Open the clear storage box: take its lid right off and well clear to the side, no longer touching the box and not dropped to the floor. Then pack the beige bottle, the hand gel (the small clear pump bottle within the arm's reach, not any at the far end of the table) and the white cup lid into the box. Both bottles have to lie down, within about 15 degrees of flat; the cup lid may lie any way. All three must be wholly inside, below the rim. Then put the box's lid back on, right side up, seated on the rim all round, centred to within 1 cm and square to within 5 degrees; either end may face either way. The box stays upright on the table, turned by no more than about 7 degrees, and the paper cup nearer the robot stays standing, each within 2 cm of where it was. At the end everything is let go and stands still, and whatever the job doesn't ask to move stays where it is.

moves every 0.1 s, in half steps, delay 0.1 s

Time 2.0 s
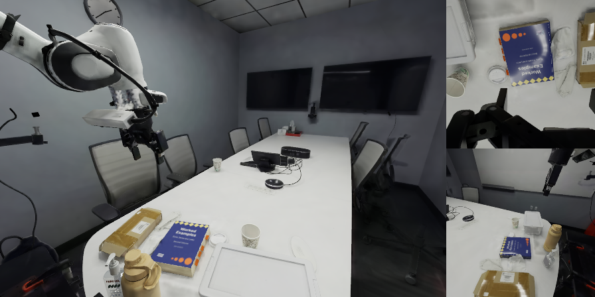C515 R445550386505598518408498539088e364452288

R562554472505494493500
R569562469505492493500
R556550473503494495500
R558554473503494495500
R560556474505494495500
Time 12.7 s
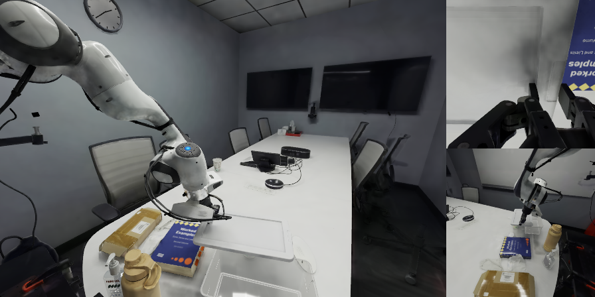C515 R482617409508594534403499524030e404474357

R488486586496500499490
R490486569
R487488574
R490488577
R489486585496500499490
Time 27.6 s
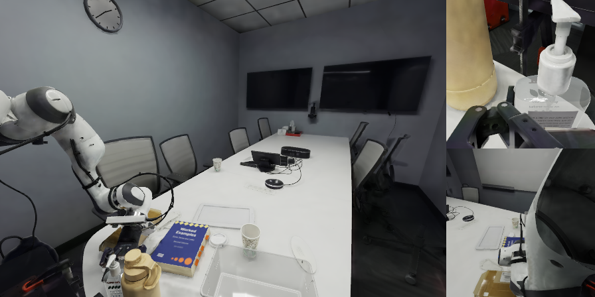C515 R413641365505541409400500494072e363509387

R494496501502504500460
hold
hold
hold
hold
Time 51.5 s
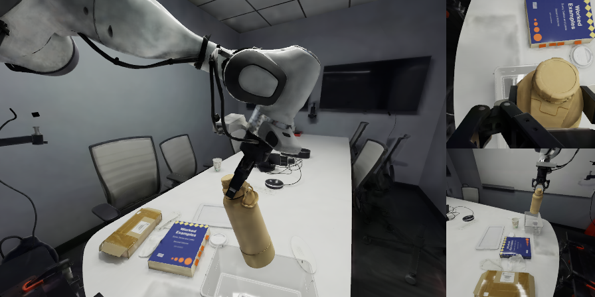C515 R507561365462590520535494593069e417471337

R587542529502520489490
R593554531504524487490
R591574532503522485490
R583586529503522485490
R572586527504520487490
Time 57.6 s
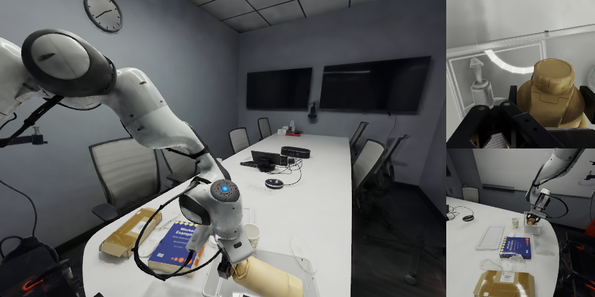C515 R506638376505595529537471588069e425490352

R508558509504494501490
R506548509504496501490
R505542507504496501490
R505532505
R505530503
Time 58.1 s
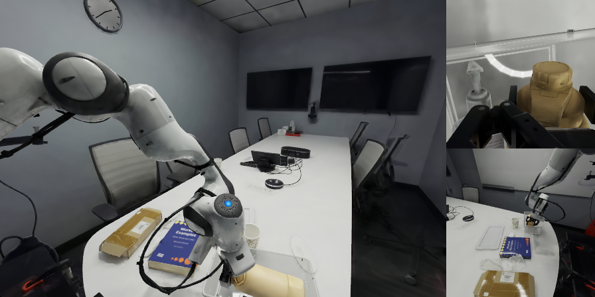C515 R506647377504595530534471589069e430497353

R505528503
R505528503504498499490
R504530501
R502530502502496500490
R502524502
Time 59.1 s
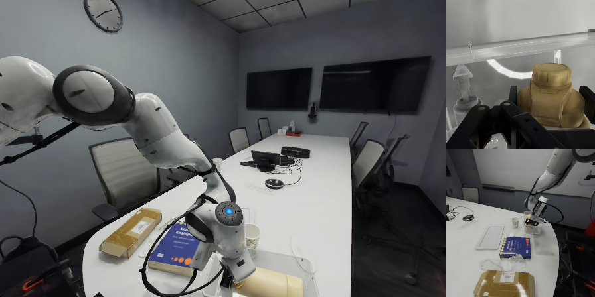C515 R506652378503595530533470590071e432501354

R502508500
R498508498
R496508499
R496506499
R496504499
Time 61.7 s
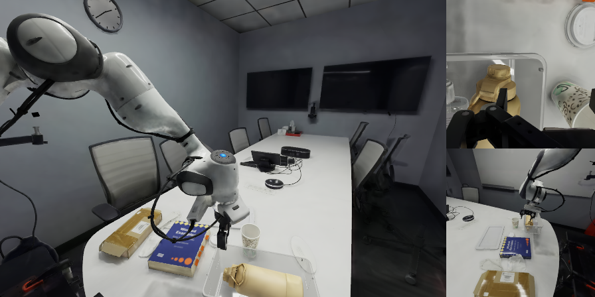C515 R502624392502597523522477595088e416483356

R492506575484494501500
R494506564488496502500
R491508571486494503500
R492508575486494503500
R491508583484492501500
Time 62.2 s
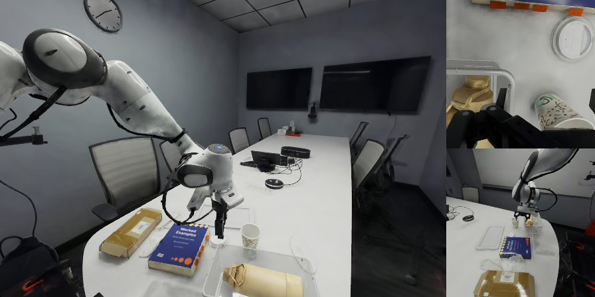C515 R499624404502599516516484597088e413486362

R494506568488496500500
R493508571486496501500
R493508571484494503500
R496506574484494503500
R497504570486496503500
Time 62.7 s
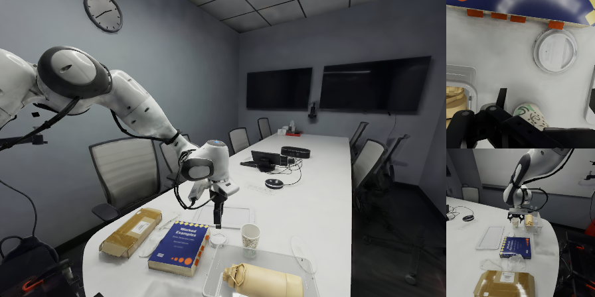C515 R496625418501600508510491599088e410492368

R498514555488498502500
R499522541490498502500
R502526530490500502500
R502526524492500501500
R502520520494502501500
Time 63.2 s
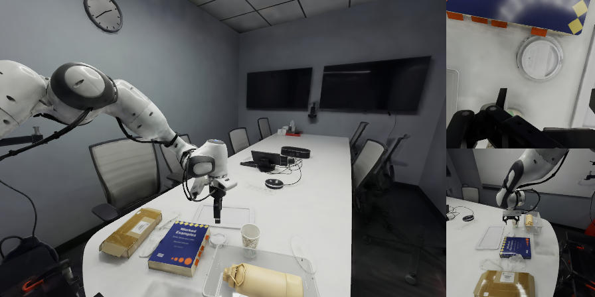C515 R495628427501600504506496600088e409499373

R499516518494502501500
R497512519494502501500
R497510519494502503500
R495510519
R497506515
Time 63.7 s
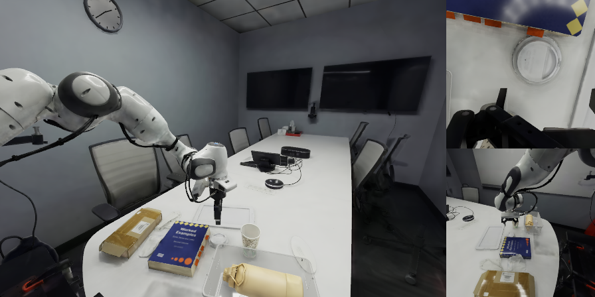C515 R495632429501600502505498600088e409503374

R498504511
R498500509
R497498507
R497496505
R496496503
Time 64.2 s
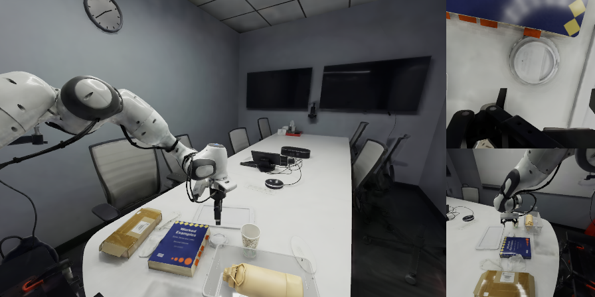C515 R495633431500600501505499600088e410505375

R498496502
hold
hold
hold
hold
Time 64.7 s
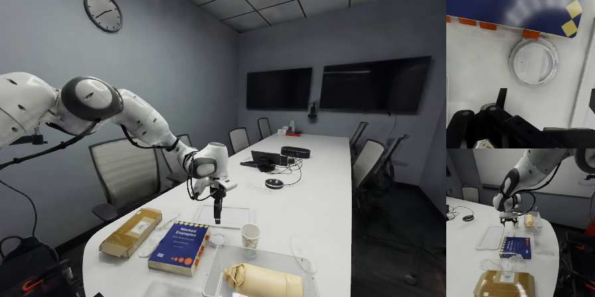C515 R495633431499600500507500600088e410506375

hold
hold
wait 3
R500528498
R499558496
R501584496
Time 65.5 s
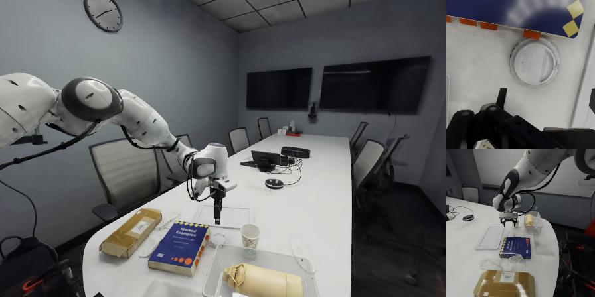C515 R494634431499600499506501600088e410507376

R504602499
R507610507
R512598510506500499500
R513594514508500499500
R514588518510502498500
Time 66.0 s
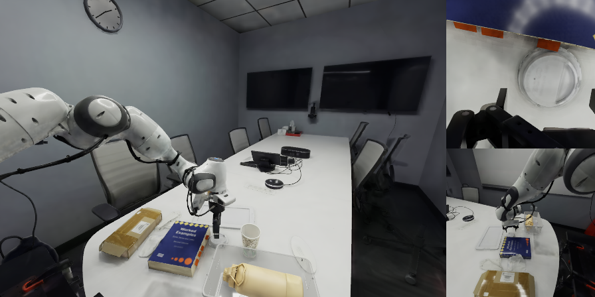C515 R493650427499600496505504600088e412517377

R514574520510502498500
R512562520510502498500
R512538520510502498500
R512520520510504500500
R510508521510504500500
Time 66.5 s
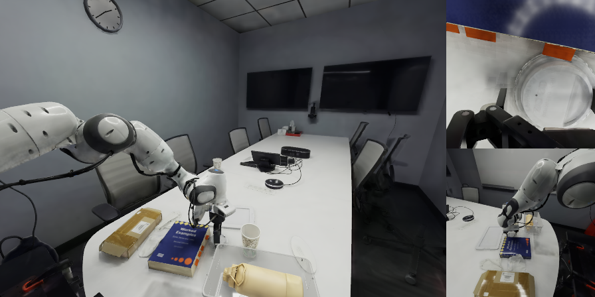C515 R494662427500600495504505600088e414527377

R510502519510504500500
R505502515510504500460
R505504513508502500460
R504504509508502500460
R500508502504502501460
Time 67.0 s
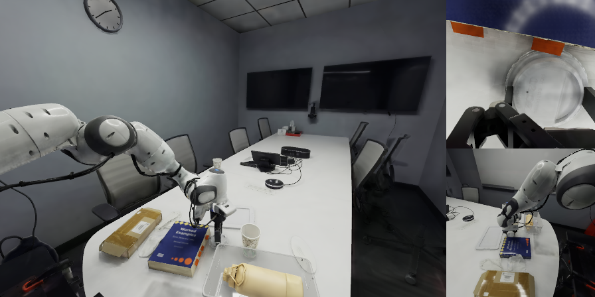C515 R495661430501600498505502600071e415528377

R495514495504502501460
R493514495502500502460
R493514495502500502460
R493514495
R493514495
R493514495
R493514495
R498494490
R503474485
R507454480
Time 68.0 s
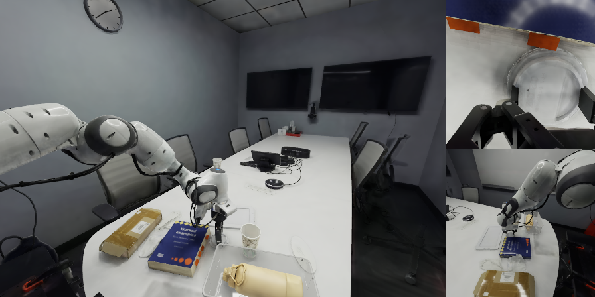C515 R496661430501600499506501600066e416527376

R508436478
R508418478
R506408477
R498426476
R489448476496494503490
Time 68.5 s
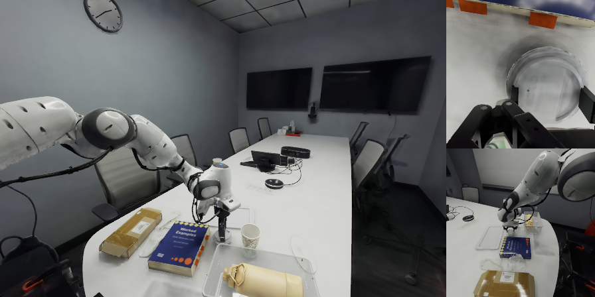C515 R500653429502600501508499600066e416522375

R483468477497494505490
R482480479495494505490
R482484481494494503490
R483482483496494503490
R485482486496496503490
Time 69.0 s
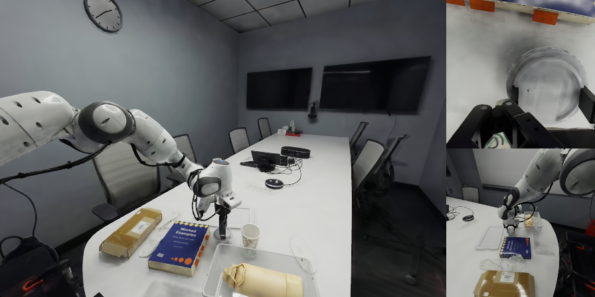C515 R500650428501600501507499600066e416518375

R488482490
R493488493
R497494496
hold
R504504499
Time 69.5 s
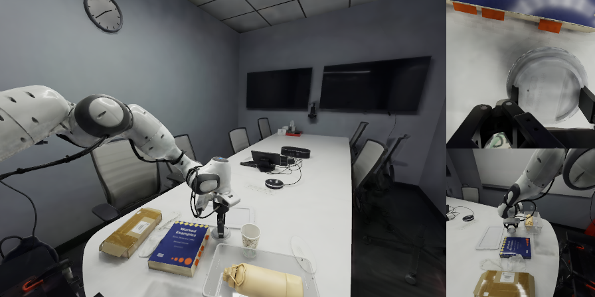C515 R498647427500600500506500600066e415515375

R504506499
R506504501
R505504503
R505504503
R505504503
R505504503
R505504503
R505456503502494500490
R505410503502488500490
R506366497506478499490
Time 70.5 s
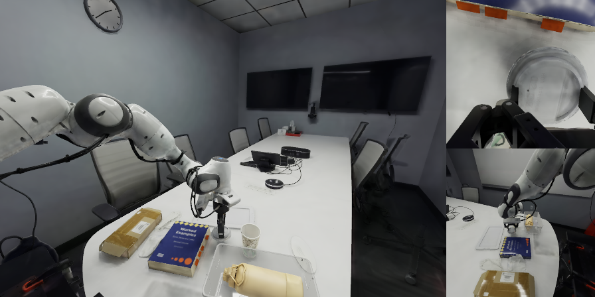C515 R499646426500600500505500600066e415513374

R497336486506474501490
R498352456508464500490
R497378427511456502490
R501422406511450502490
R507452397512448500490
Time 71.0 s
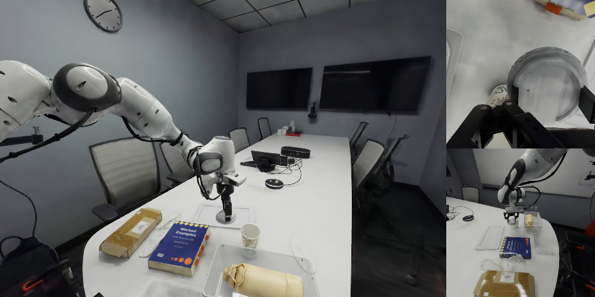C515 R504623423503600503485497599066e414498369

R504476424510460498490
R505486430511460496490
R508490433513458493490
R505490448511466494490
R511490439513464493490
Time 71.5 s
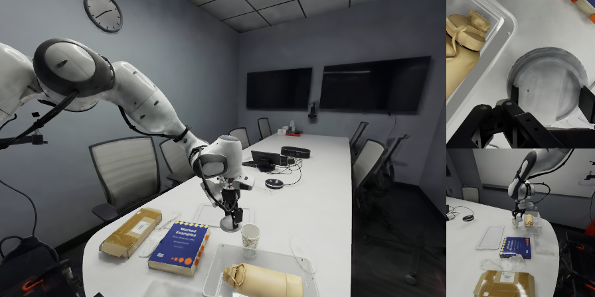C515 R509620407502600508459494591066e418489360

R516490434513460493490
R512490447513466493490
R517492438515464493490
R520492435515460491490
R515492448515466491490
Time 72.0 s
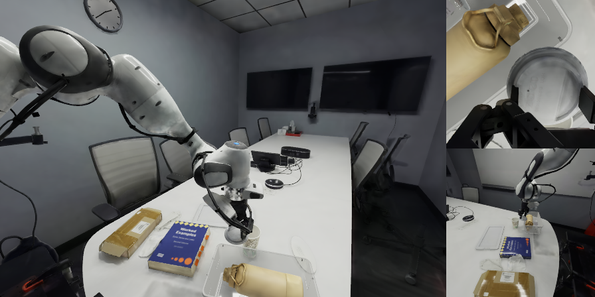C515 R514621393503599513437492577066e423487352

R518492442514466489490
R521494437514462489490
R515492450514468489490
R520492443514466489490
R523492439516464487490
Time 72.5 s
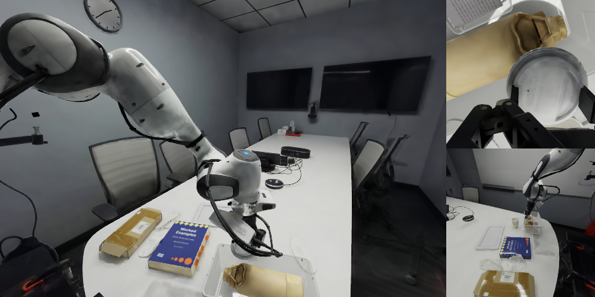C515 R518623381503599517422492562066e429486343

R519490450514470487490
R522492441514468485490
R525492436514464485490
R519492450512470486490
R524498443512468486490
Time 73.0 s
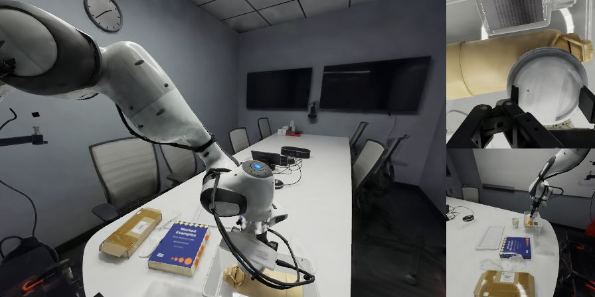C515 R523624368504597523410494542066e433486334

R525506438513466483490
R521508451512472486490
R517532458510480488490
R513554469508488490490
R507572482506494491490
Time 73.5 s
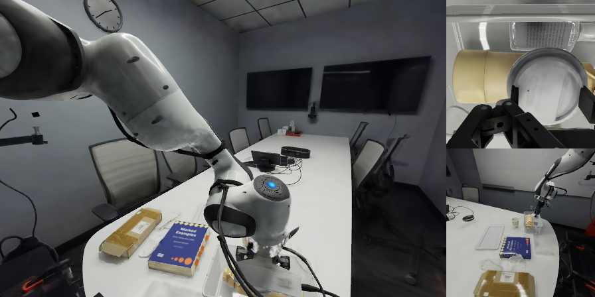C515 R526627356504596527403497524066e437487325

R506582489505498493490
R511576496505502493490
R517564503505502493490
R521540506507504493490
R521520506507504493490
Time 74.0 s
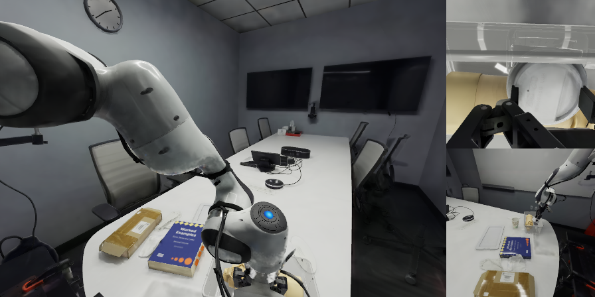C515 R524640353504596528402498521066e442494323

R521506506507504493490
R521498506505504493490
R520498507505504493522
R518498507505504493522
R513500506503502495522
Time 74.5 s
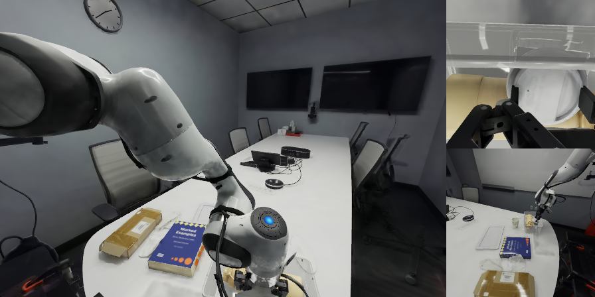C515 R526641353506596529403499522072e443496322

R509502502504502497516
R506502501502500500507
hold
hold
hold
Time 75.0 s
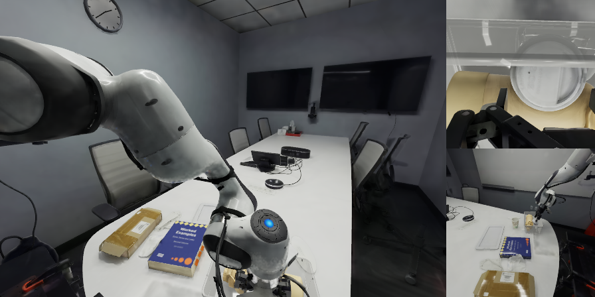C515 R527641353507595530403500523088e443496321

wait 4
R495468495
R494436489
R492402487498500500500
R483376485496500503500
R469358498485500507500
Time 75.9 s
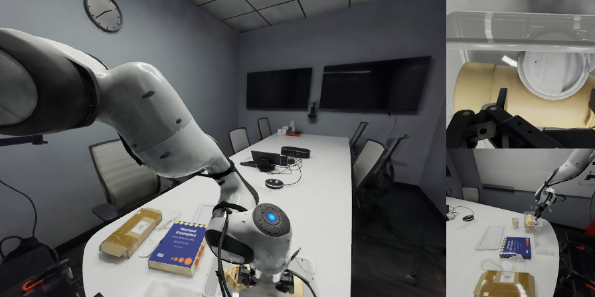C515 R530636354509595531403502523088e441493322

R455350510476502511500
R447346530464502513500
R441346546457504512500
R440348548456506512500
R443350545454506513500
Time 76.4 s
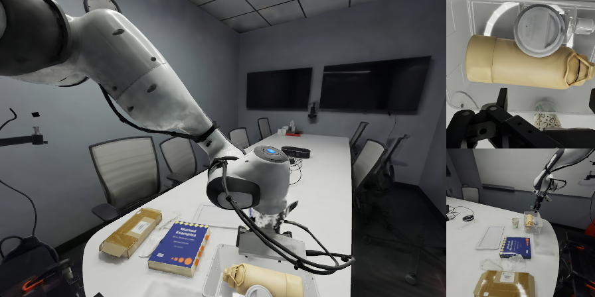C515 R527610360504598517402501520088e430479328

R457394518465508509500
R475436497478508504500
R488474478486508503500
R492494467490508502500
R493498471490508502500
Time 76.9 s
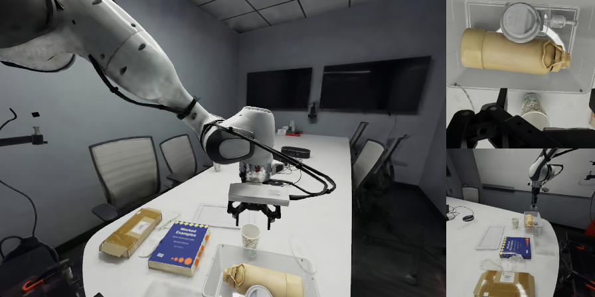C515 R522595368501600504402500520088e421472334

R492496479492506501500
R492496487494504501500
R493496493
R493496497
R494496499
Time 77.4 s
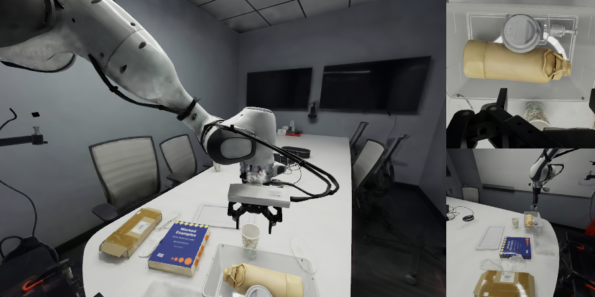C515 R522595364500600500403500523088e421472334

R494494499
R496494499
R498494498
R498496500
hold
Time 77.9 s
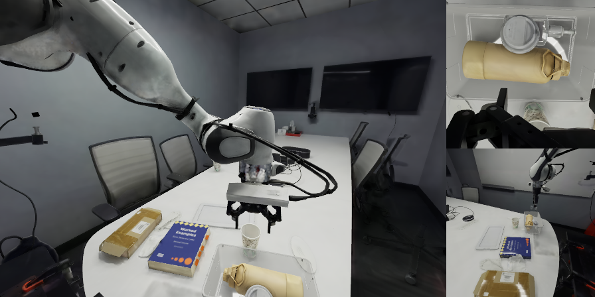C515 R521594364500600500403500523088e420472334

hold
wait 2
R489508527502500500500
R475514553504498499500
R464522578508498499500
R472518566508500499500
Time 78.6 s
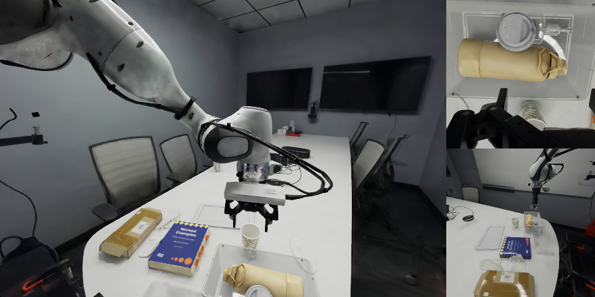C515 R518595369499600500402499521088e420471335

R472520568509502496500
R472520570511502496500
R468522581511502496500
R476518566511502496500
R474518570511504496500
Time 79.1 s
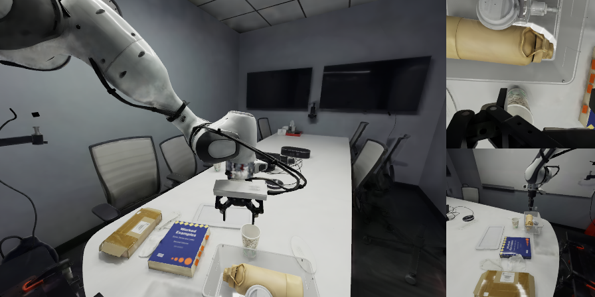C515 R511599381500600502402499519088e418471338

R473520574514504497500
R467524585514504497500
R478520567512504498500
R477524571511504496500
R477528575511504496500
